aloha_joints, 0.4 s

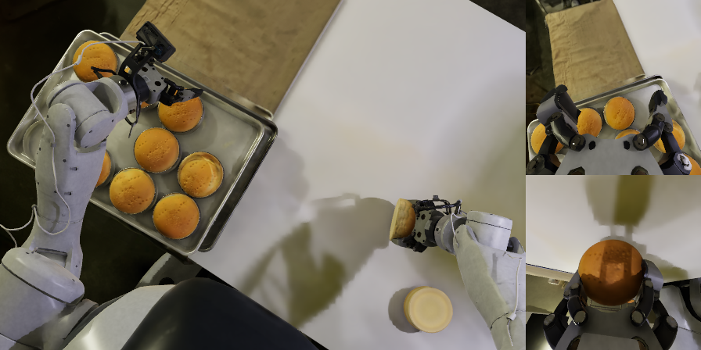R joints 13 -54 -55 -70 121 36 18, 450 -237 29, 0 38 -92, -94 -32 -13, 89. L joints 89 -75 -112 -118 57 -25 -64, 453 347 203, 79 -22 -57, -27 -96 0, 120. Camera 227 11 1155, 13 8 -99, 52 -85 0
[1.552, -1.305, -1.961, -2.062, 0.987, -0.440, -1.113, 1.00, 0.229, -0.943, -0.960, -1.230, 2.115, 0.633, 0.311, 0.74]

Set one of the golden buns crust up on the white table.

[1.552, -1.305, -1.961, -2.062, 0.987, -0.440, -1.113, 1.00, 0.341, -0.889, -1.007, -1.560, 1.980, 0.440, 0.043, 0.72]
